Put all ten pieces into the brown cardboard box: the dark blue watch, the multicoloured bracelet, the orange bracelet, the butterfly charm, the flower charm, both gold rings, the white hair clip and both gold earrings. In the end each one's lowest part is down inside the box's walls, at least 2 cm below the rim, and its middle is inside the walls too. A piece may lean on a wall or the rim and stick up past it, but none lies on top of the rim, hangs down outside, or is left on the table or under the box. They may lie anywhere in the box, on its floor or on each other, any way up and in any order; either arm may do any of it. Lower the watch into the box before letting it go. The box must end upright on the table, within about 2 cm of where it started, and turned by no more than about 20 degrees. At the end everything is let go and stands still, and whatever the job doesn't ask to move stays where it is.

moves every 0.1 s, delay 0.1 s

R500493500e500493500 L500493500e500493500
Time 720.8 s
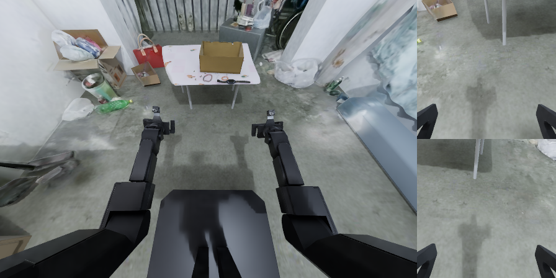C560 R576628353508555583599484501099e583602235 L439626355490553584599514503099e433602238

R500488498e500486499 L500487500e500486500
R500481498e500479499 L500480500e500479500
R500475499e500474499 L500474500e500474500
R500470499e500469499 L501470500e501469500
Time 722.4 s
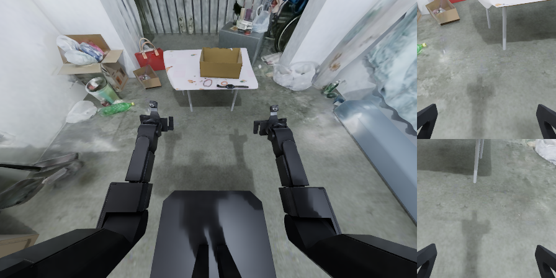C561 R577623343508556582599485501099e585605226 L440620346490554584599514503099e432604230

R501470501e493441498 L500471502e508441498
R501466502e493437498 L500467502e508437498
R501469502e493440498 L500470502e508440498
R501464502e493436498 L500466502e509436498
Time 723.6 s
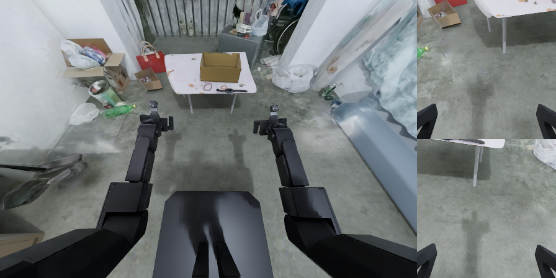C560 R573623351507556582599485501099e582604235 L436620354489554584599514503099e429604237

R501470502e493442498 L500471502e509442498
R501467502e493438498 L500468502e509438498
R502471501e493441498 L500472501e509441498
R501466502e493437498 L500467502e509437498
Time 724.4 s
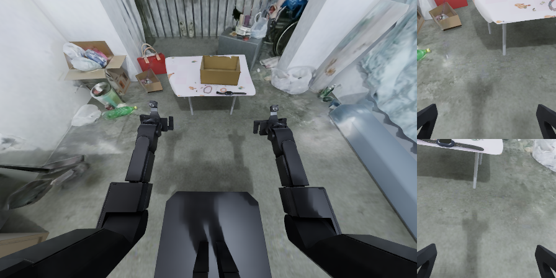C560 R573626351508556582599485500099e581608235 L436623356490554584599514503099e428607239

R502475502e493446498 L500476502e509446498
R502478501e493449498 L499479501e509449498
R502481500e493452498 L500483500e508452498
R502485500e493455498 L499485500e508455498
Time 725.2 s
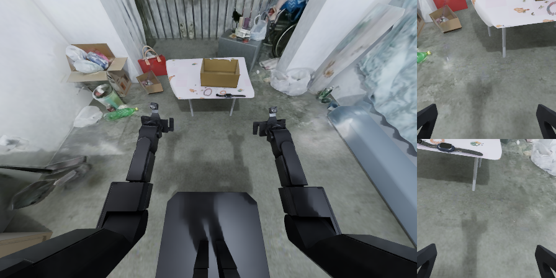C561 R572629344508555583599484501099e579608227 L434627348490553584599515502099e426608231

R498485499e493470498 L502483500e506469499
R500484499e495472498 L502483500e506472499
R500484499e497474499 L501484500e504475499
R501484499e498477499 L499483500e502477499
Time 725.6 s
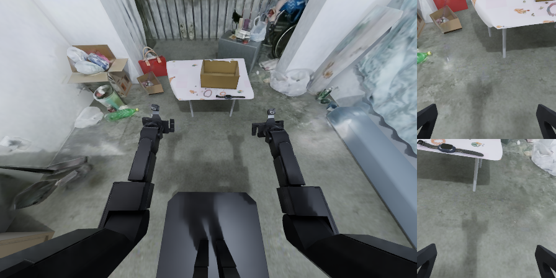C560 R573630346507555583599485502099e581607229 L436628349489553584599515503099e430607231

R500484500e499480500 L500484500e501480500
R500484500e499483500 L500484500e501483500
R499487500e499486500 L501487500e501486500
R500490500e499489500 L500490500e501489500
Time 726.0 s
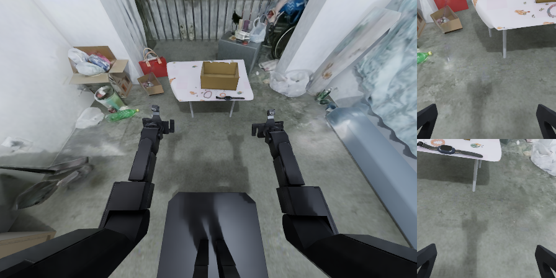C560 R573629349508555583599485501099e579605231 L435626353490553584599515503099e429605235

R499493501 L501493500
R499495501 L501495501
R499496501 L501497501
R499497501 L501497501
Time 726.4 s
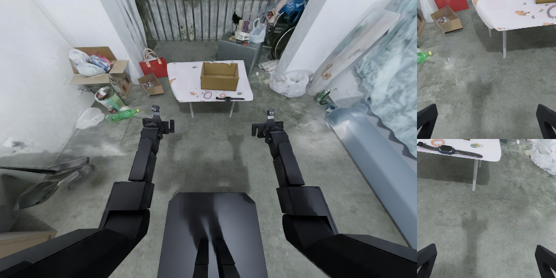C561 R575634349508556583599485501099e581610232 L437632353490553584599515502099e431609236

R499497501 L501497501
R499497501 L501497501
R499497501 L501498500
R500498500
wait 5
B505500500
B510500500
B515499500
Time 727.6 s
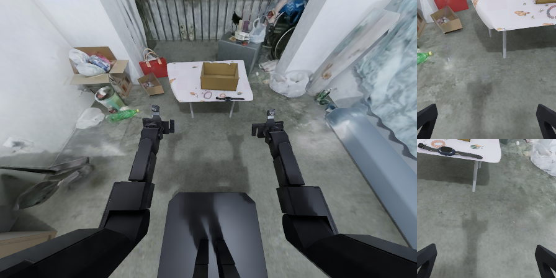C561 R575634349508555583599485501099e581610232 L437632353490553584599515502099e431609236

B518499500
L500498501 B520499500
B520499500
B521498500
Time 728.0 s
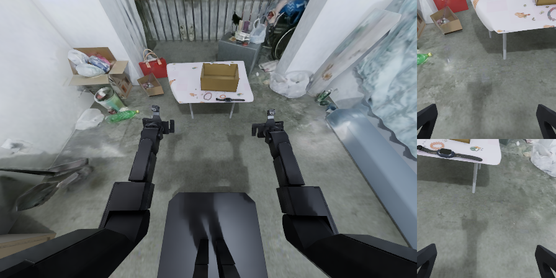C559 R575632351508555583599485501099e582608234 L438630355490553584599515502099e431608237

B521498500
B521498500
B521498500
B521498500
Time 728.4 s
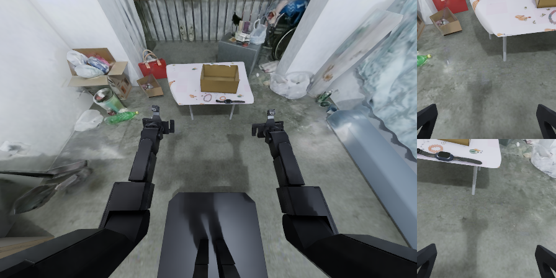C559 R574630350508555583599485501099e580605233 L436627354490553584599515503099e430605236

B520498500
B520498500
B520499500
B521499500
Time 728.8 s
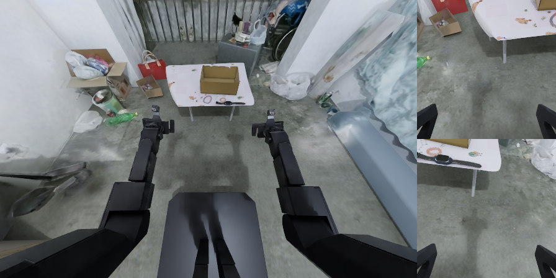C560 R574633348507555583599485501099e582609231 L437631351489553584599515503099e431609233

B521499500
B521498500
B521498500
B521498500
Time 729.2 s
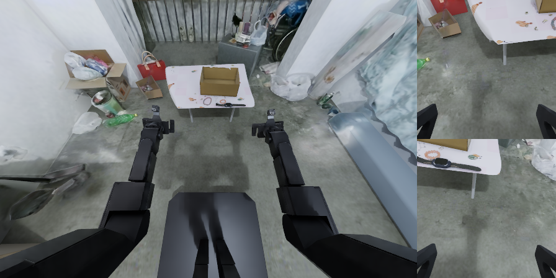C560 R577629348508555583599485501099e584605231 L440627352490553584599515503099e434604234

B520498500
B520498500
B520498500
B521498500
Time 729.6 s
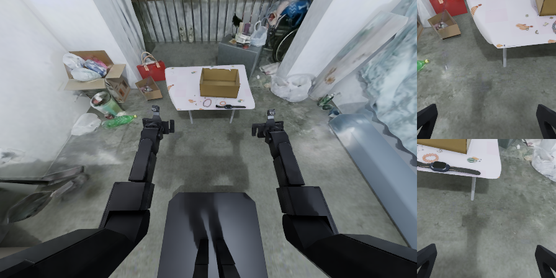C559 R578633352507555583599485502099e586609235 L440631354489553584599515504099e436609236

B521499500
B521499500
B521499500
B521498500
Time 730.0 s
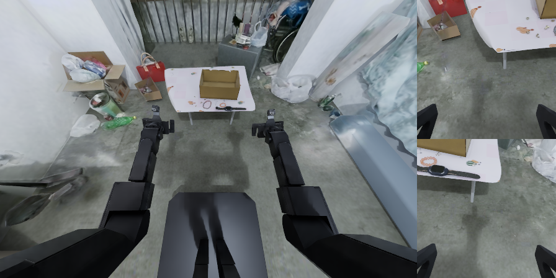C561 R572632348507555583599485501099e579607231 L434629351489553584599515503099e429607234

B520498500
B520498500
B520498500
B521498500
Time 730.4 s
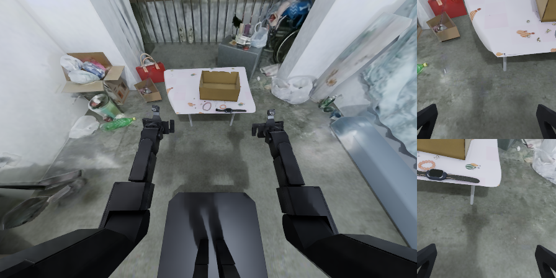C560 R575632349508555583599485500099e580608232 L437630353490553584599515502099e430607236

B521498500
B521498500
B521499500
B521499500
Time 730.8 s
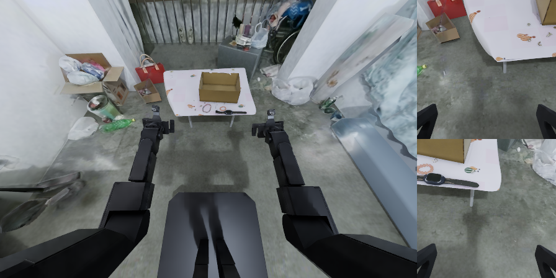C560 R574630351508555583599485501099e580605234 L436627354490553584599515503099e430605237

B520499500
B520498500
B520498500
B521498500
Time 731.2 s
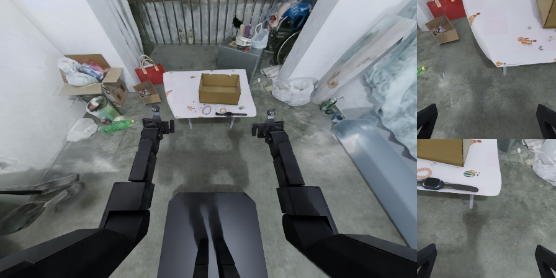C560 R577629350509555583599485500099e582605233 L439627355491553584599515502099e432605237

B521498500
B521498500
B521498500
B521498500
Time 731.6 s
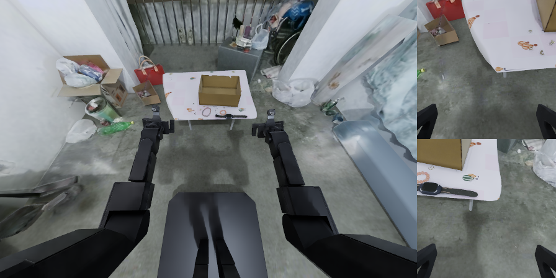C561 R572628349508555583599485501099e579604232 L435626353490553584599515503099e429604235

B520498500
B520499500
B520499500
B520499500
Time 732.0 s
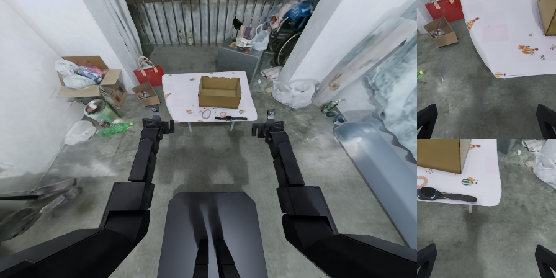C561 R573630346508555583599485501099e579606229 L435628350490553584599515503099e429606232

B521498500
B521498500
B521498500
B521498500
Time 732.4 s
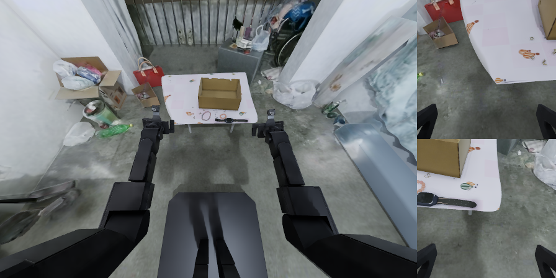C561 R576630348508555583599485501099e583605231 L438627351490553584599515503099e433605234

B521498500
B521498500
B521498500
B520499500
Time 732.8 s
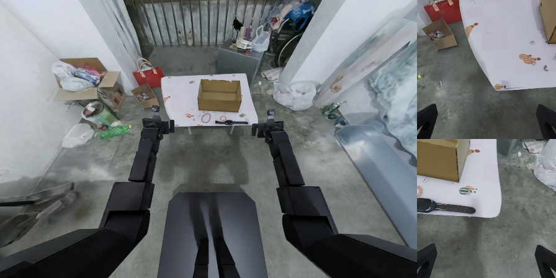C560 R572631350508555583599485501099e578607233 L434629354490553584599515502099e427607236

B520499500
B520499500
B520498500
B521498500
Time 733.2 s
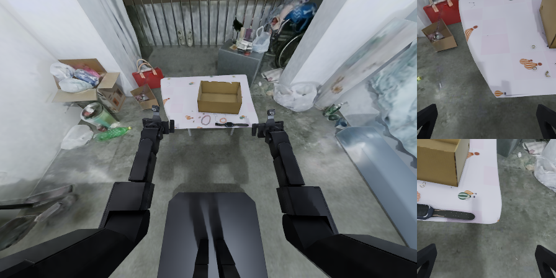C561 R573630348507555583599485502099e581606231 L436628350489553584599515503099e431606233

B521498500
B521498500
B521498500
B521498500
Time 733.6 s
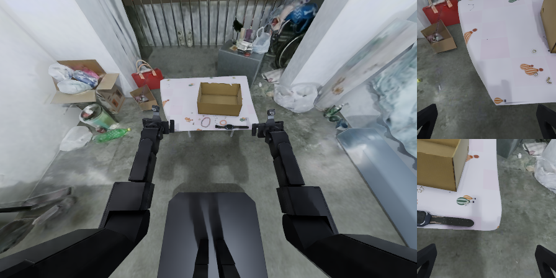C560 R572630347508555583599485500099e578606230 L435628351490553584599515502099e428606234

B521498500
B521498500
B520499500
B520499500
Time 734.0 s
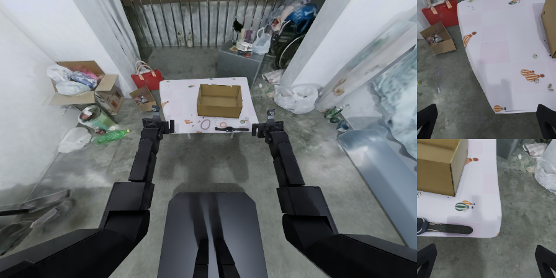C560 R577632347508555583599485500099e583608230 L440630352490553584599515502099e433608234

B520499500
B520498500
B521498500
B521498500
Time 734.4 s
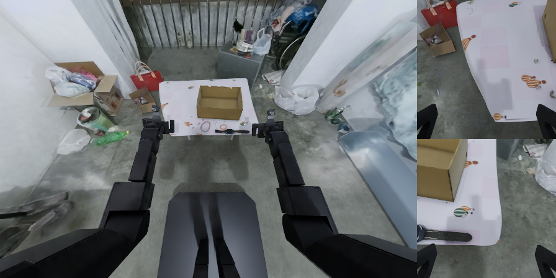C560 R580633349507555583599485502099e587609232 L442631352489553584599515503099e436608234

B521498500
B521498500
B521498500
B521498500
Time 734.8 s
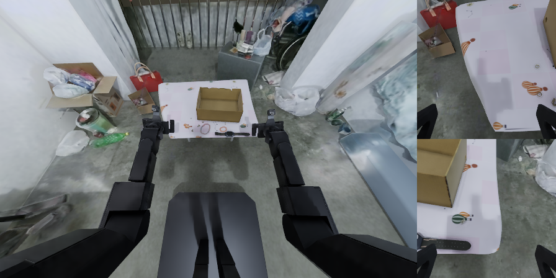C561 R573631350507555583599485502099e581606233 L436628352489553584599515504099e431606235

B521499500
B520499500
B520499500
B520498500
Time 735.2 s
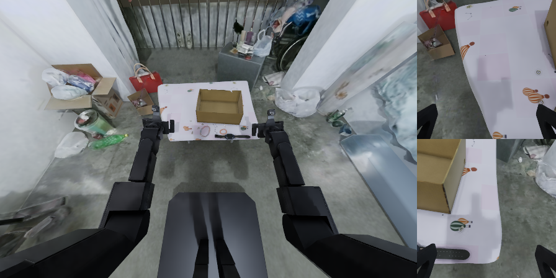C561 R574632346508555583599485500099e580608229 L437630350490553584599515502099e430607233

B520498500
B521498500
B521498500
B521498500
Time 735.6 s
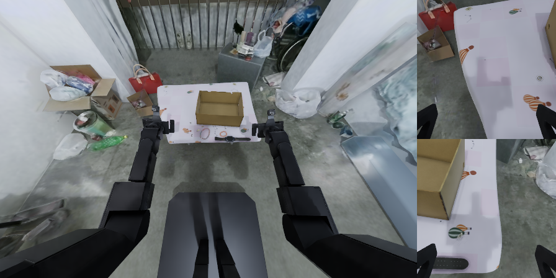C560 R574631350507555583599485502099e581607233 L436629353489553584599515503099e431607236

B521498500
B521498500
B521498500
B520499500
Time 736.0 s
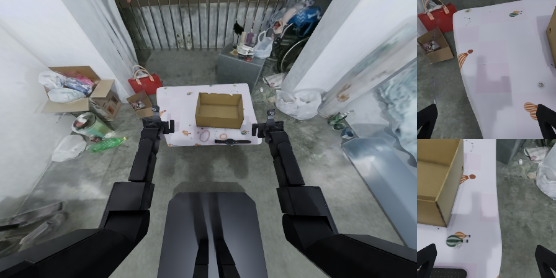C560 R573633350508555583599485501099e580609233 L435631353489553584599515503099e430608236

B520499500
B520499500
B520498500
B521498500
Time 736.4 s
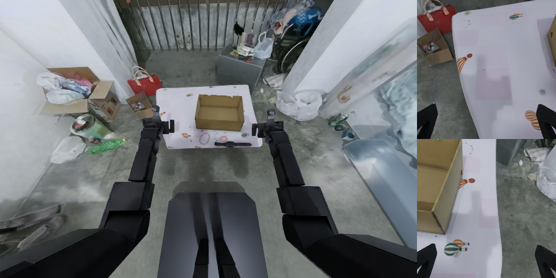C560 R569633350508555583599485501099e576609233 L432631353490553584599515503099e426609236

B521498500
B521498500
B521498500
B521498500
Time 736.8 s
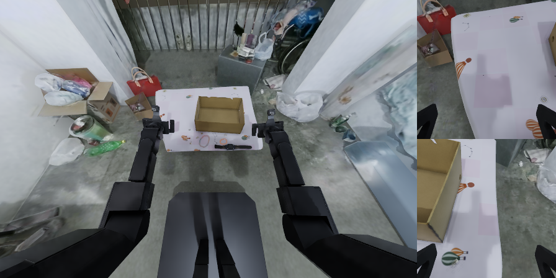C559 R575625355507555583599485502099e583601238 L438623357489553584599515504099e433601239

B521498500
B521499500
B520499500
B520499500
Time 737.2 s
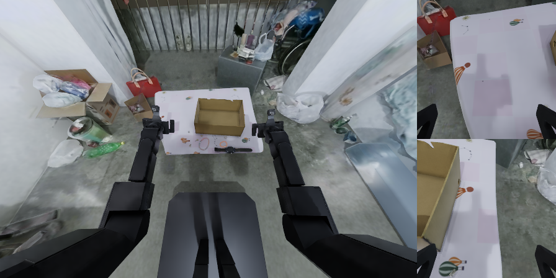C560 R575631350508555583599485500099e581607233 L437629355490553584599515502099e430607237

B520498500
B520498500
B521498500
B521498500
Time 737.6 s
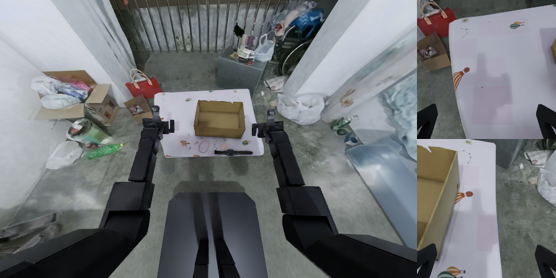C561 R578630344507555583599485502099e586606227 L440628346489553584599515504099e435606229

B521498500
B521498500
B521498500
B521498500
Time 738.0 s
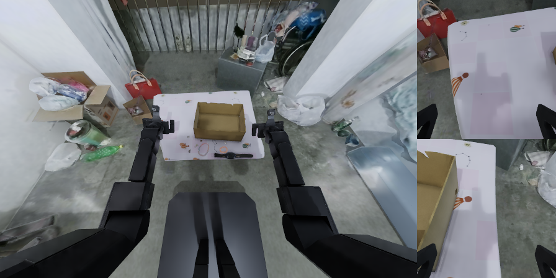C560 R576631346509555583599485499099e581606229 L438628352491553584599515501099e430606235

B520499500
B520499500
B520499500
B520498500
